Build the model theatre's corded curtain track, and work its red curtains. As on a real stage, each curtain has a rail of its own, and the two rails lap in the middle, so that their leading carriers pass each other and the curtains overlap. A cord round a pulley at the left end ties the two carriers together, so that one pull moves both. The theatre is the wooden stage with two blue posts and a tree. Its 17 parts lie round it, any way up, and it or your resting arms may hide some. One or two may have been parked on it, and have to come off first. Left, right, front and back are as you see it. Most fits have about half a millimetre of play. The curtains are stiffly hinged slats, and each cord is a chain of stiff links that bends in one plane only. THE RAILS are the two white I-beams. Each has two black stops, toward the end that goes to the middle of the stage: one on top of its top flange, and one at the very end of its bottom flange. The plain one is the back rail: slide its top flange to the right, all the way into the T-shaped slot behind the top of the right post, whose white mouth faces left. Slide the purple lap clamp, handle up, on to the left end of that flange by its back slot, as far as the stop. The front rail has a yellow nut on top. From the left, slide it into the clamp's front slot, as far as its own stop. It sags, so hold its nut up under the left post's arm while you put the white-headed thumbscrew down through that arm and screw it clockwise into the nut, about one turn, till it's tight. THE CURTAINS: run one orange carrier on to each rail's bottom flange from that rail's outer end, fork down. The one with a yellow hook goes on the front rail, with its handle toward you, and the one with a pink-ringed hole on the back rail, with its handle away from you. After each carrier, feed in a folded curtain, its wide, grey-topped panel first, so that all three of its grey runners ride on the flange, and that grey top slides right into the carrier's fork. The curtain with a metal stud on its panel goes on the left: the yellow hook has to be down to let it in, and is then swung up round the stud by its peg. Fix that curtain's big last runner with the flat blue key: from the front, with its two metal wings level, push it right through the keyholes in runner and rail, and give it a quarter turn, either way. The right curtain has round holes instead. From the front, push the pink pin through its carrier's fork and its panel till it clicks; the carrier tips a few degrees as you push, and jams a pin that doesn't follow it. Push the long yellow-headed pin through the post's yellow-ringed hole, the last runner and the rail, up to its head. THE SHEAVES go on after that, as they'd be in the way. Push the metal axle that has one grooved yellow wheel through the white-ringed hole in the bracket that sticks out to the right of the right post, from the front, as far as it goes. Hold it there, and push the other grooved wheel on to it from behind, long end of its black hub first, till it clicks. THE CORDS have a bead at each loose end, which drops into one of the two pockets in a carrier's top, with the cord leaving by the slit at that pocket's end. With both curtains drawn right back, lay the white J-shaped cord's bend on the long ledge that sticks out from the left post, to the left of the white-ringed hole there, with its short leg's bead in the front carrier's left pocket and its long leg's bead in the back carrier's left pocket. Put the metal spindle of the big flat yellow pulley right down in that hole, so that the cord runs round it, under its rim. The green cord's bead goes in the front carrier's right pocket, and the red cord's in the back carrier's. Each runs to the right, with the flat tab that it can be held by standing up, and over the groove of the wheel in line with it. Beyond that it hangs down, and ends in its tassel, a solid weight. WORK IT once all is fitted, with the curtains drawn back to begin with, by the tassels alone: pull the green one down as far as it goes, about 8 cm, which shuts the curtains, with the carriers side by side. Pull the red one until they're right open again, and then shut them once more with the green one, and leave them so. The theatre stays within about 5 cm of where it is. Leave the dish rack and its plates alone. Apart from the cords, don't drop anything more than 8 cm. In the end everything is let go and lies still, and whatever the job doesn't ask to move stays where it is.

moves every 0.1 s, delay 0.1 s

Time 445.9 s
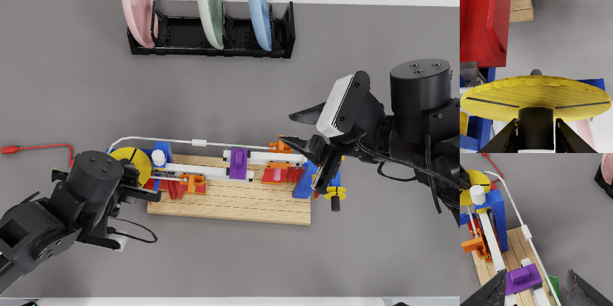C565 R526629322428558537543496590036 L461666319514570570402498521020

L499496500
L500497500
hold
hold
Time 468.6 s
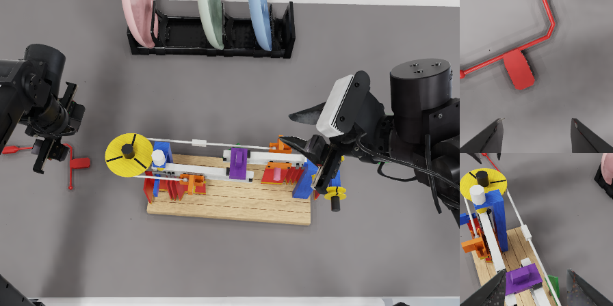C565 R526629322428558537543496590036 L430685341499599515522486596039

L494520496494483499500
L494516495495486500500
L495511495496492501500
L496510495495494501500
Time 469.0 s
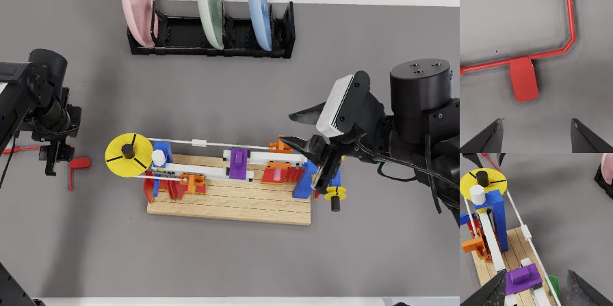C565 R526629322428558537543496590036 L428691342499599510502490599039

L496511495495493501500
L496512494495493501500
L496510494496493501500
L495511494495493501500
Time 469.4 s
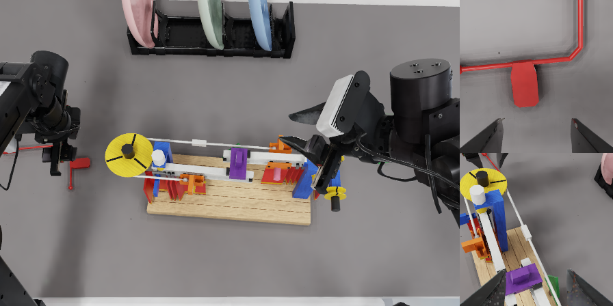C565 R526629322428558537543496590036 L428694342499600508494492599039

L496511494495494501500
L496508494496496501500
L497504494497499502500
L497504493497500502500
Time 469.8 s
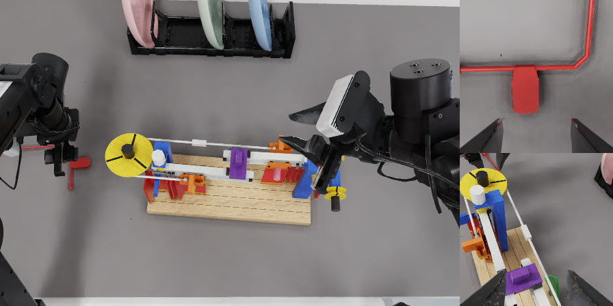C565 R526629322428558537543496590036 L427696342499600507487493599039

L497504493496500502500
L497503493496500502500
L497503493496501502500
L497502494497501502500
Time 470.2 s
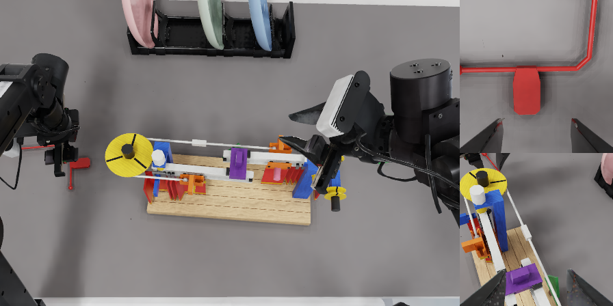C565 R526629322428558537543496590036 L427696342499600506487494599039

L498501497
L499501498
hold
hold
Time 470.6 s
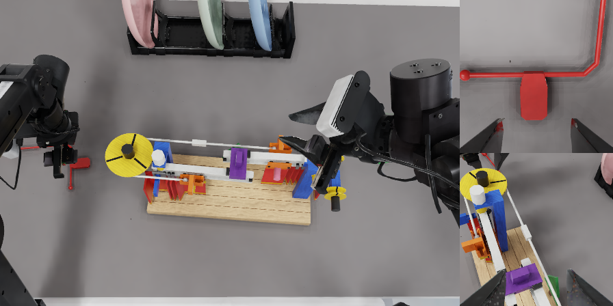C565 R526629322428558537543496590036 L427697341497600504487496599039

hold
L500510500500499501500
L500518500
L500520500501499502500
L499512501
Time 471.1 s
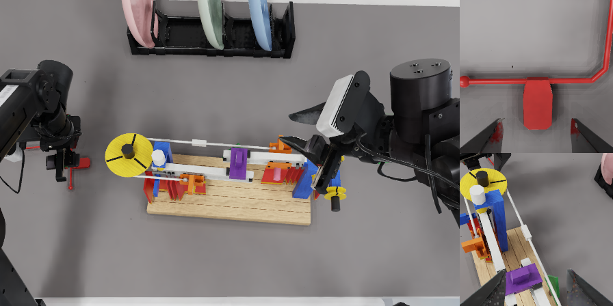C565 R526629322428558537543496590036 L427701340496600503487497599039

L499509502
L499510502
L499511501
L499508501
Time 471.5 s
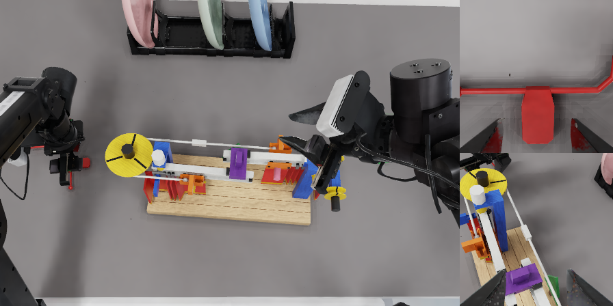C565 R526629322428558537543496590036 L427705340495600504487496599039

L499507501
L499507501
L499509501
L499508501
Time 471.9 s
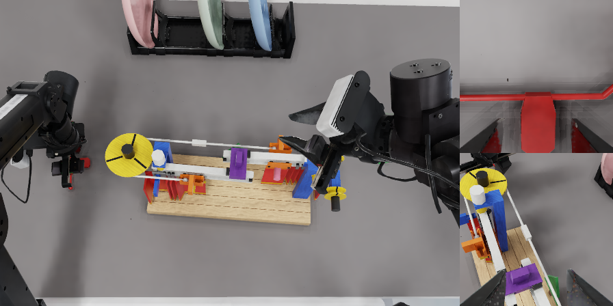C565 R526629322428558537543496590036 L427707340495600504487496599039

L499505501
L499502501
hold
hold
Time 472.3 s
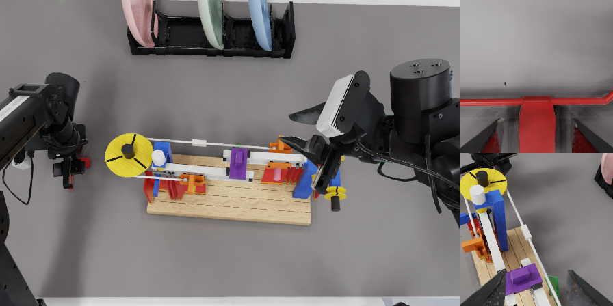C565 R526629322428558537543496590036 L426709340495600504487495599039

hold
hold
L499500499499500501461
L499500499499500501461
L500500500500500500476
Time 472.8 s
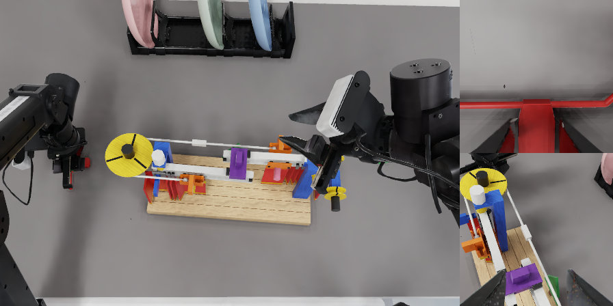C565 R526629322428558537543496590036 L426709340494600504487495599023

L500500500500500500480
L500500500500500500480
L500499500500500500480
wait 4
L500489500
L500477500
L500470500
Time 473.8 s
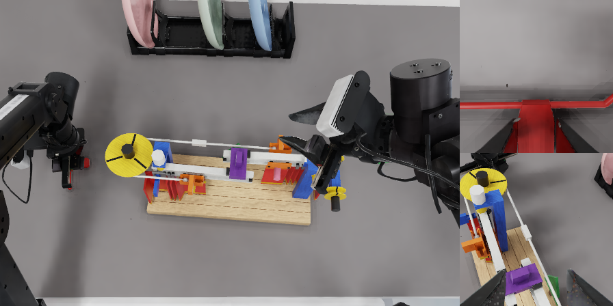C565 R526629322428558537543496590036 L426707340494600503487496599021

L501469499
L501482497
L501493497
hold
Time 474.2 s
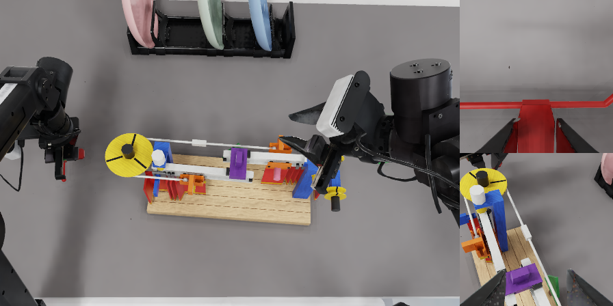C565 R526629322428558537543496590036 L426698340494600504487495599021

hold
hold
R498497493501495500500 L505486506503501498490
R497493485503490499500 L510473511506501495490
R496490480504487499500 L514465514507501493490
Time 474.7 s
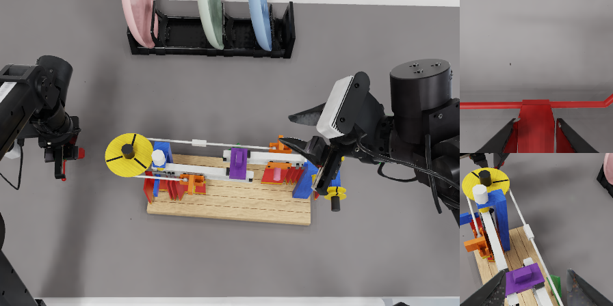C565 R526629320427559535541496591036 L427695341495600505487494599021

R497493485503490499500 L511477508504501495490
R497493485503490499500 L511478505504501495490
R496491482504488500500 L512471505505501494490
R496489478505486500500 L514463508507502493490
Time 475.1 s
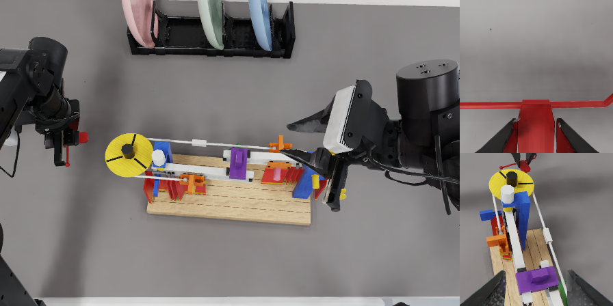C565 R525626315424558528529491595036 L431685345502599512488488598021

R497493484503490500500 L510476505505501496490
R497492483503490500500 L514479502504502495490
R497490480504488501500 L519473502504502493490
R497488476505486502500 L523465503506503491490
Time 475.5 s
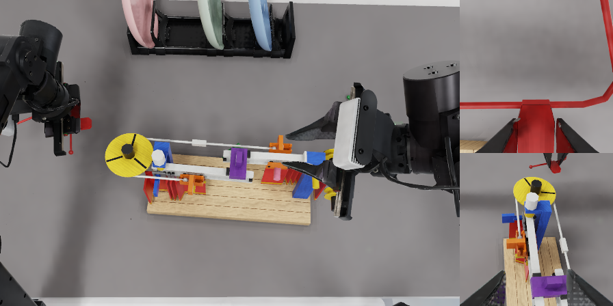C565 R524623309420557521516486598036 L435674347508598519488482598021

R498492483503490501500 L515477501504502494490
R499496491501495500500 L519482499503502494490
R499499496 L526480499503503492490
R499500498 L533474499504504490490
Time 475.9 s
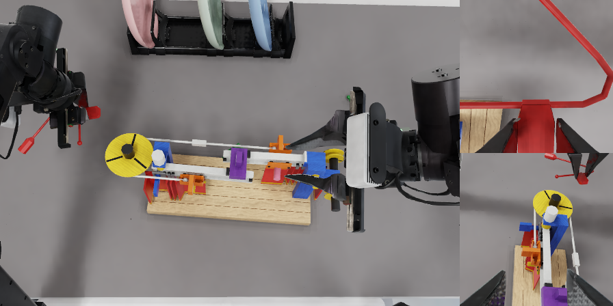C565 R523620304418555516507482598036 L442665347517596523489478597021

L522482499503503493490
L522484497501503493490
R500499498 L526481495501503491490
L533477493502504489490
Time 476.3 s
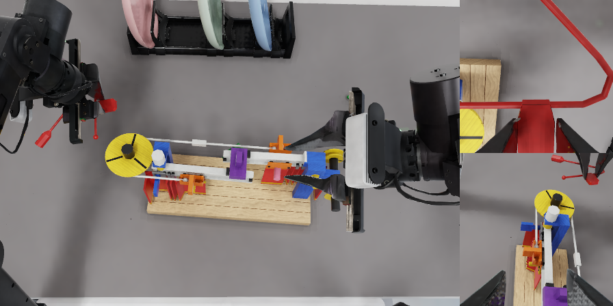C565 R523620304418555515506482598036 L451658346526593526491476597021

L523484495501503493490
L522482494502503493490
L525480491501504492490
L532476488501505489490
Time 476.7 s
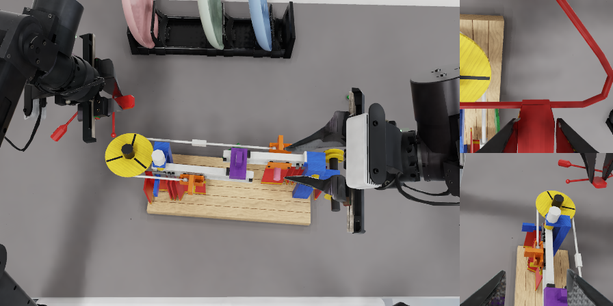C565 R523620303418555515506482598036 L460651344535590526492475597021

L522482492501504492490
L521482491501504492490
L524479488501504491490
L529475484500506490490
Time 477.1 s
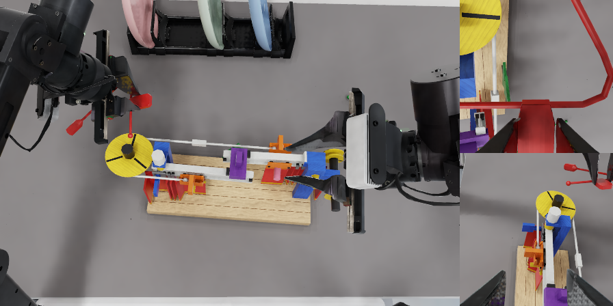C565 R523620303418555515506482598036 L468645340545586525495475597021

L520481489500504492490
L519483487500504492490
L522480484499505492490
L527473480500506490490
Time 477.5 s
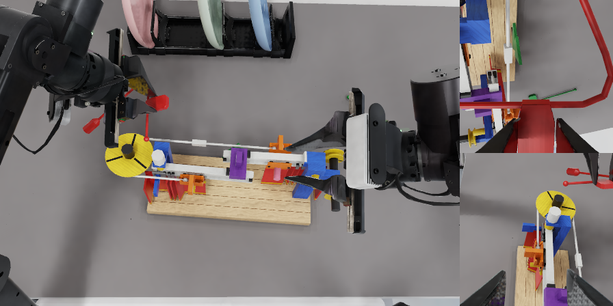C565 R523620303418555515506482598036 L476638335553582522497476597021

L519481486500504492490
L517483485499504492490
L519478481499506491490
L523473476499507489490
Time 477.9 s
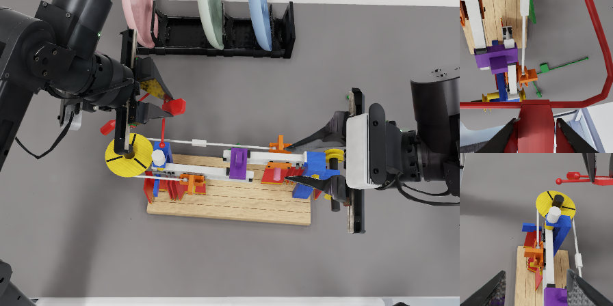C565 R523620303418555515506482598036 L483631329561577518501477597021

L516481483499505492490
L515482482498505493490
L517479478498506492490
L520475472498508490490
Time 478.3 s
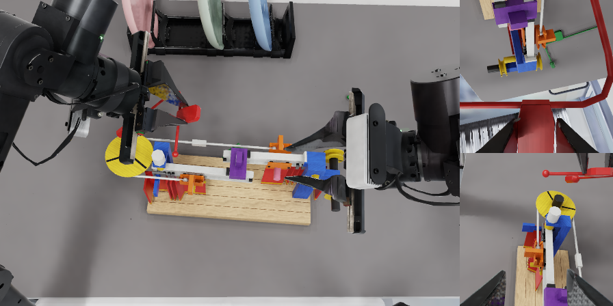C565 R523620303418555515506482598036 L489624322569571513505478597021

L514482481498506492490
L519491482499504492490
L527499481499502491490
L532498481500502490490
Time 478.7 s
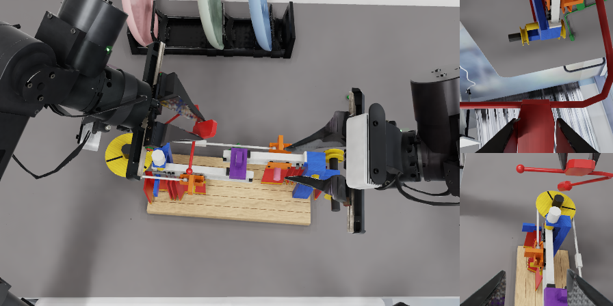C565 R523620303418555515506482598036 L495620313575566506509481598021

L522495491501501492490
L517501496501499494490
L514508497501498495490
L514508496501499495490
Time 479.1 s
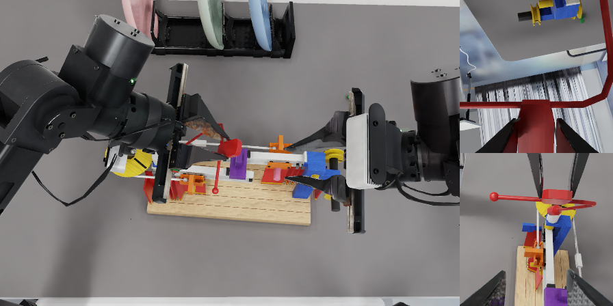C565 R523620303418555515506482598036 L503623308579561505508481598021

L513504499502499495490
L511502499502499495490
L509500499502499496490
L508499499502500496490
